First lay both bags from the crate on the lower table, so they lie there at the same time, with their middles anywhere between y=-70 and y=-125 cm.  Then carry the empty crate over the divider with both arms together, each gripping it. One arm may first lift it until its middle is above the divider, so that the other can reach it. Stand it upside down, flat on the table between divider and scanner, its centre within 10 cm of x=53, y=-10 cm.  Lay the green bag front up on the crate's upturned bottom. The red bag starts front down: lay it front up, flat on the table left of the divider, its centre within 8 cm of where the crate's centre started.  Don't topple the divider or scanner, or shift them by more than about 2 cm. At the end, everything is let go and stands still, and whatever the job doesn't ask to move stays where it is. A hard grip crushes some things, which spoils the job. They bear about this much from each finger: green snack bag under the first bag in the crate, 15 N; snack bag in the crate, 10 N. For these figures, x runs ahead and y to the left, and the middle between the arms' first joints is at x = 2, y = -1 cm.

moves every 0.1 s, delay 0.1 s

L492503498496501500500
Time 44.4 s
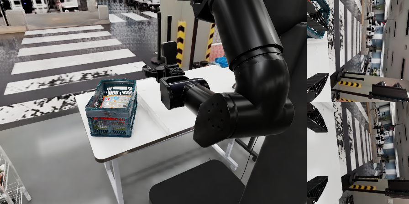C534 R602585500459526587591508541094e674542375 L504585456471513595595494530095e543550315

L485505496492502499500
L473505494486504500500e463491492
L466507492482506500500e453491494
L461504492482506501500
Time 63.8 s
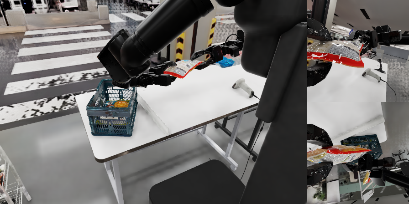C534 R553599496409535478462409513035e667556462 L532605489573507568512597477071e485550385

L498500499500500500509
R510497503 L486499488
R519494505 L473498477
R529496510502504500500 L467499472
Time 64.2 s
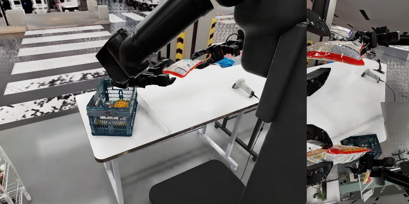C534 R558597498409535479462408513035e671555460 L525604483573506568512597478076e483548381

R532499512502508501500 L470498473499499500500
R540506515503513500500 L473499479495494499508
R546509518503517500500 L474501484491490498508
R549510519503518500500 L477502486489488497507
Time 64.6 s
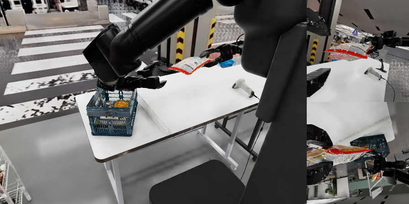C534 R574599505406534499467407516034e682552451 L513604475566511574517594471082e478544370

R549511519504518500500 L478503488488486497500
R550511519504519499500 L479503488487486496500
R550511518503519499500 L481503488487486496500
R549510518504518500500 L480502489488486497500
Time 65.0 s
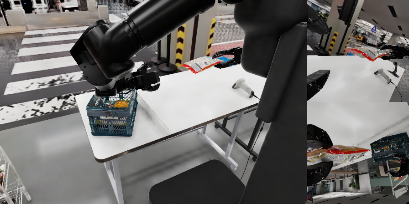C534 R591602513409533523471406519034e691549438 L504605472551522583528587460084e475538358

R549510519504518500500 L481502488488487496500
R549510520503519501500 L481502488487487496500
R548510520504519501500 L481502488487486497500
R549510519504519500500 L481501489487486497500
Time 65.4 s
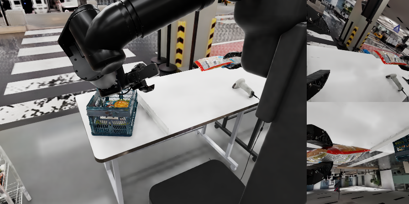C534 R610606522418530548477405520034e694548425 L495606468534535587542577452084e472529349

R550510520503519500500 L482502489487487496500
R549510518503519500500 L481501489488487496500
R549511517503519500500 L480501489488486497500
R549512512501519500500 L480501490487486497500
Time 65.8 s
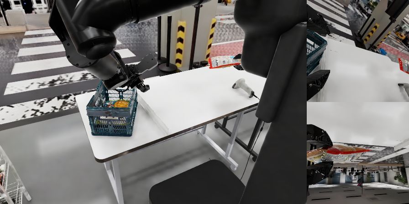C534 R632610531437526573484404521034e691550415 L484608463517552584559563449084e470518344

R549513511500519499500 L481501490488487496500
R548513507499518499500 L480500491488487497500
R548514504498518500500 L478500491488486497500
R549515500496519500500 L479497493488486497500
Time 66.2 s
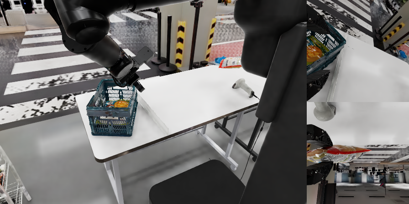C534 R652616534458529586490404527034e687552407 L476609458503567574573549452084e468511343

R548516498495519499500 L478499492488486497500
R547515497496518499500 L478497494489486497500
R547514497496518500500 L477498493488486497500
R548515497495519500500 L477497494488487497500
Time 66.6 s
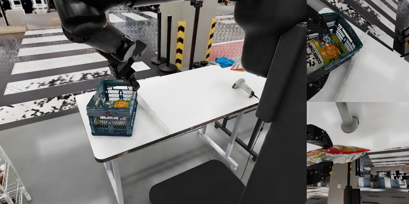C534 R671623533483535592498406535034e683554402 L467610452493580559584536461084e468511345

R548515497495519500500e496502497 L478497495489487497500
R546514498496518500500e499501501 L477498495489486498500
R544515497495517499500 L476499495488485497500e501524515
R545516497495518499500 L476498495489485497500e502527518
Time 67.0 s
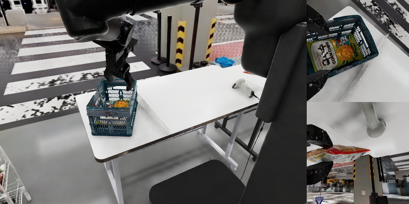C534 R691629532508542590508409541034e680556402 L458611448487590541593526473084e468517351

R546514498496518500500 L475498495489485497500
R546514498496518500500e499506513 L476499493488485496500
R547514498496518499500e501505517 L476498495489485497500
R539511500496515499500 L479499495490487498500
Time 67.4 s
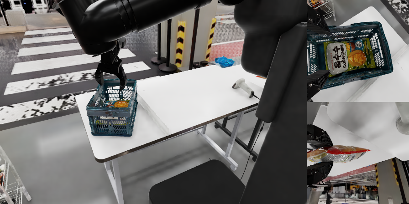C534 R708635531529547584517412543034e678559405 L450611445485596524597519487084e468524359

R532510500496513500500 L483500495491489497500
R525506501498510500500 L487500497494492498500e497496520
R519504500499507500500 L489499498496494499500e497493515
R510502501499503499500e506498507 L493500498497497500500
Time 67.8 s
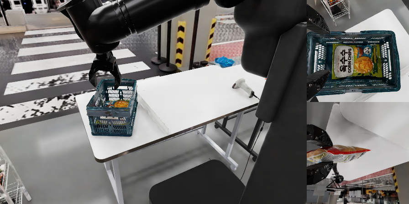C534 R719638530541550576525414544034e677561410 L444611443485598512599515498084e467526368

R505500501e507497504 L497500499
R501498501
hold
hold
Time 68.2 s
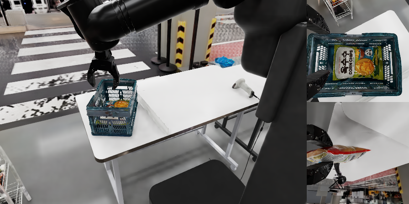C534 R719639530542550576524414544034e678561412 L444611443485598512599515498084e468526370

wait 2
R511509501501502499500 L500511495497499503500
R522519502503504499500 L500523489493498506500
R518517501501504500500 L504520491494499503500
R519517501501504499500 L502520491494499503500
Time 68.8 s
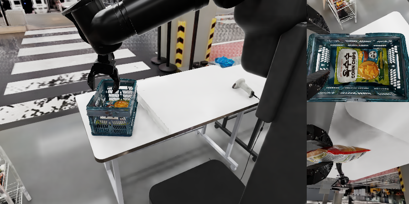C534 R725644530545548575525413542034e677562416 L445617440480598505598520498084e469529373

R524520504503504498500 L498523489493498506500
R518517500501504499500 L503519492494499503500
R516518500500504500500 L501519491494499503500
R519521503502504499500 L498523489493499506500
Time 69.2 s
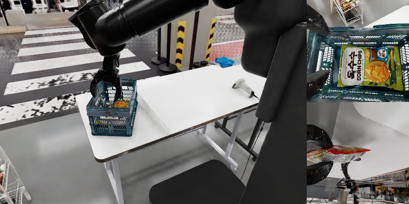C534 R732650532549545574525411538034e675563426 L443624437473596496596527499084e471532378

R516522501501503499500 L503531485490498505500
R506521500 L503533485489498505500
R501513500500500501522 L501533487490497503500
R500508499499501501522 L501534487491497501500
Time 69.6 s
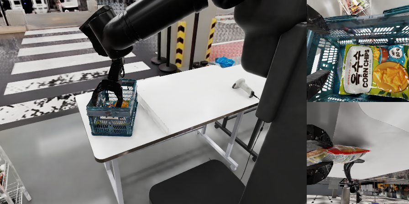C534 R737657532551544574525410536038e673564437 L444638431467593482594533497084e475536386

R500503499500501500516 L499522491494498501500
R500501501500500500506 L499522493497499501500e504499513
L498528494e504500510
R499508499496500503500 L496532489
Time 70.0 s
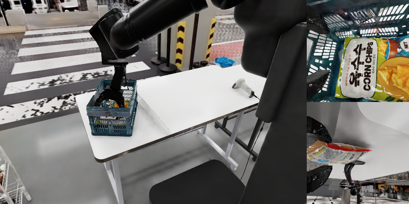C534 R737659532552545573526411537054e672563439 L444650428467591477594534497084e479540392

R497515498493500506500 L499533489
R496515496493500506500 L500530494502501499500
R495513494493500505500 L501527498505502499500
R488506484496500503500 L499518504509503500500
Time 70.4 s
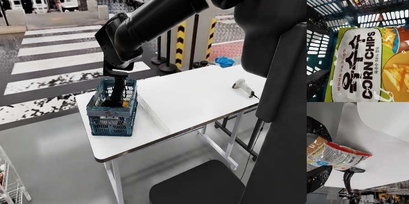C534 R735663530548555568532417545054e673563435 L444661428467593483594533497084e480542390

R483500476 L499511506513505500500
R478496472499500501539 L500504506510504499500
R479489476499499501539 L504502504506502499500
R480477489499498502530e512492461 L504498504504501499500
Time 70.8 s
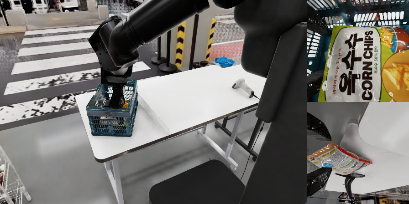C534 R728661522547556568532417546081e674564423 L443663429466594494594534497084e478542384

R482472495497498502513e516488469 L503495504
R480467502497496501500 L503493504
R486481502498498501500 L501495504
R488482501498499502500 L500492505
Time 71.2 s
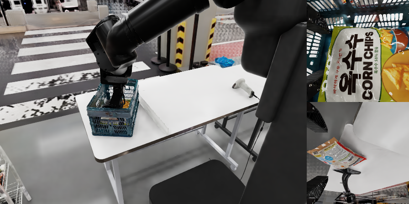C534 R721650521544561566533420551094e679560411 L444662429467594496594533497084e476541381

R484476499497498503500 L500488505
R481468501497497502500 L500486506
R489479500e512490493 L500491506
R488479502499499501500e513489496 L499490506502501500500
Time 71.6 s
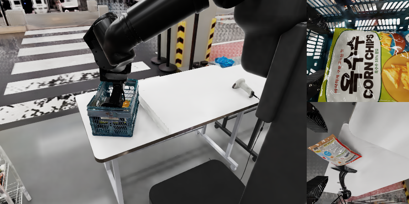C534 R715640521541564565534423554094e683556407 L444658429467594496594533497084e475539380

R484474500497498502500 L499488506
R480469502497497503500 L499486507503500500500
R488479502498498502500 L500490507
R489479502498498501500 L500490507504500500500
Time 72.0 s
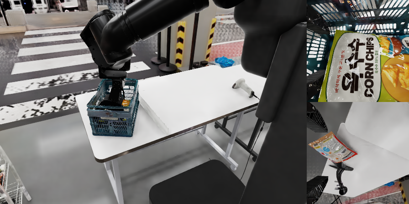C534 R709630521537568563534427559094e687552405 L443654430466594498594534497084e473537377

R486474500497498502500 L501489507505501500500
R483470503498498502500 L501489508506501499500
R489478502498498501500 L501492507505501499500
R495491501 L501489510509501500500
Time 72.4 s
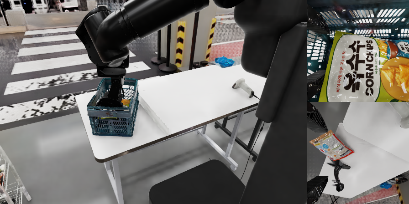C534 R704621522534571562534429562094e690549405 L443650432467594505594534498084e472534372

L501486513514500500500
L501490509510500499500
L502491509510500499500
L502491508512500499500
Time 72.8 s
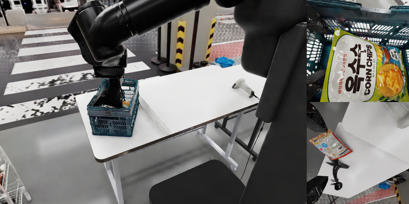C534 R704621522534571562534429562094e691549405 L443646436467592520594533504084e470531364

L501491505511500499500
L502495502506500499500
L503496503506500499500
L502495506508501500500
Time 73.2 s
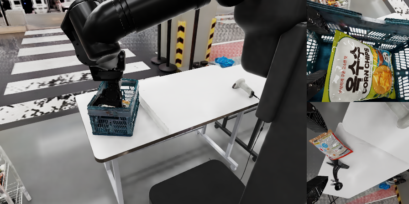C534 R704621522534571562534429562094e691549405 L443644438467589531594532508084e469528358

L501494505509501500500
L502494505509500499500
L501496502506500499500
L501498501
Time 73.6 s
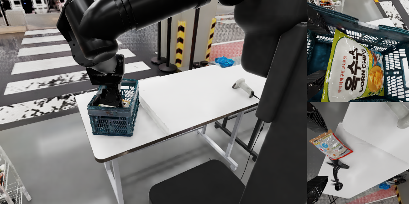C534 R704621522534571562534429562094e691549405 L444642439468586539595530511084e469526355

hold
hold
hold
L501494509504507503500
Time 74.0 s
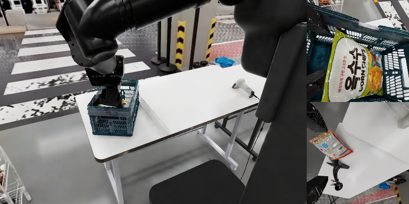C534 R704621522534571562534429562094e691549405 L444642439468586540595530511084e469526354

L501490517507514506500
L502491514504516507500
L503492511501516507500
L502491511500516508500
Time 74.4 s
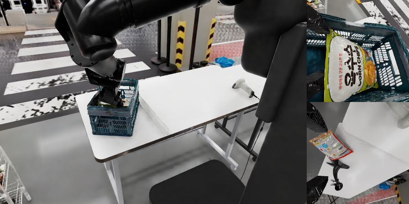C534 R704621522534571562534429562094e691549405 L444637446470580553590541489084e469524353

L501491511499516509500
L503492511498516508500
L503491511498516508500
L502490511499517508500
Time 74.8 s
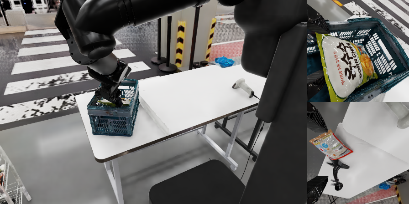C534 R704621522534571562534429562094e691549405 L445634450473578557581550469084e469523353

L503491511500517507500
L503491511500517507500
L502492510499517508500
L501491510499517508500
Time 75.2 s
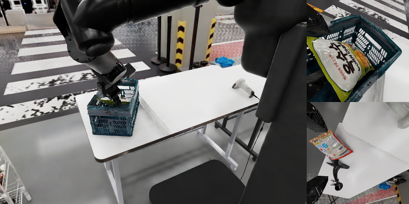C534 R704621522534571562534429562094e691549405 L447631455481576563564558449084e468522353

L501491510500517508500
L501491510501516508500
L503492509500516508500
L504491509501517508500
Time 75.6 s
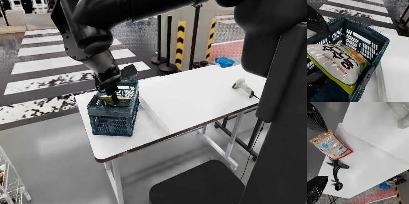C534 R704621522534571562534429562094e691549405 L449626461490573567538565435084e468521354

L504490509502517508500
L503491508501516508500
L503491509501516508500
L503490510502516508500
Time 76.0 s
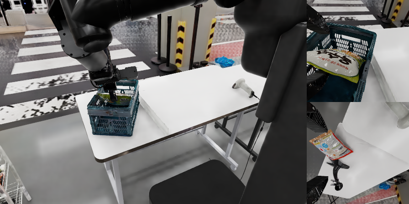C534 R704621522534571562534429562094e691549405 L451623464498572570516569430084e467521355

L505491510502516508500e501504503
L503499511502512506500e502510507
L501507512502507503500
L500515506500503501495
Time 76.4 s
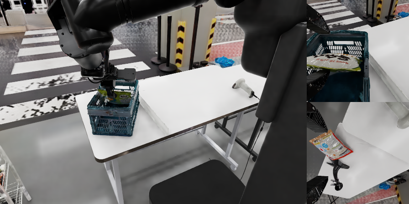C534 R704621522534571562534429562094e691549405 L453623468505570571496571430084e468523357

L499516502500501501495
L499514500500500501495
L500512497500500500495
L501510496500500499495
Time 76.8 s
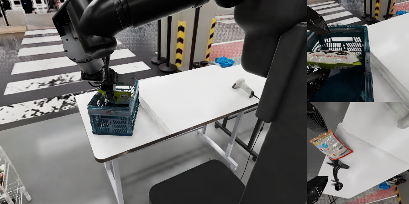C534 R704621522534571562534429562094e691549405 L452627468505570572495572431080e468526360

L501509495499500499495
L501508497500500500495
L501508497500500500495
L501509496500500500495
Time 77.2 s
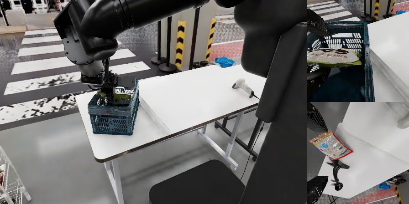C534 R704621522534571562534429562094e691549405 L452630467505570571496571430074e469527360

L500506497500500500495
L501503498500500500495
L501501500500500500495
L501501500500500500495
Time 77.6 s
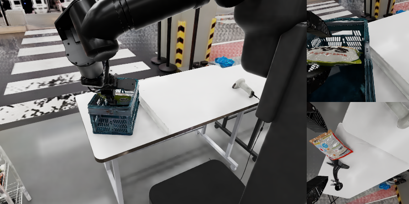C534 R704621522534571562534429562094e691549405 L452631466505570571496572430069e469528360

L501501500500500500495
L501501500500500500495
L501500500500500500495
L501500501500500500495
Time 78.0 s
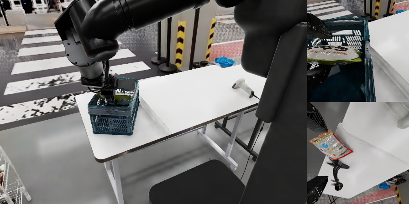C534 R704621522534571562534429562094e691549405 L452631466505570571496572430063e469528360

L500500500500500500495
L500500500500500500495
L500500500500500500495
L500500500500500500495
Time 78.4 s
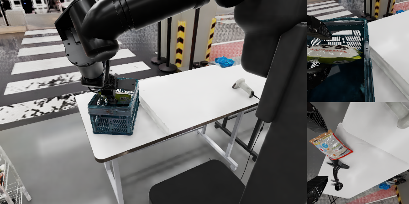C534 R704621522534571562534429562094e691549405 L452631466505570571495572430059e469528360

L500500500500500500495
L500500500500500500495
L500500500500500500495
L500500500500500500495
